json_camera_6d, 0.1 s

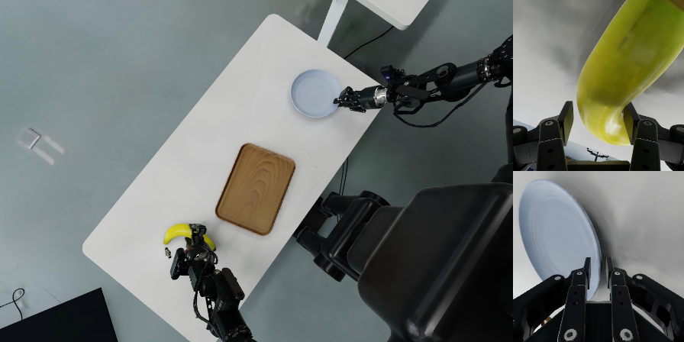R 315 -263 923, -54 -13 83, 74 40 54, 22. L -237 221 861, -47 -32 82, -34 93 17, 51. Camera 909, 1 -12 -99
{"right": {"position": [0.315, -0.263, 0.923], "rotation": [0.399, -0.909, 0.120, 0.741, 0.397, 0.541], "gripper": 0.022}, "left": {"position": [-0.237, 0.221, 0.861], "rotation": [0.817, 0.198, 0.542, -0.336, 0.927, 0.168], "gripper": 0.051}}

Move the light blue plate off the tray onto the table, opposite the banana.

{"right": {"position": [0.317, -0.262, 0.923], "rotation": [0.392, -0.912, 0.121, 0.745, 0.392, 0.540], "gripper": 0.026}, "left": {"position": [-0.237, 0.222, 0.861], "rotation": [0.821, 0.196, 0.536, -0.335, 0.926, 0.176], "gripper": 0.054}}
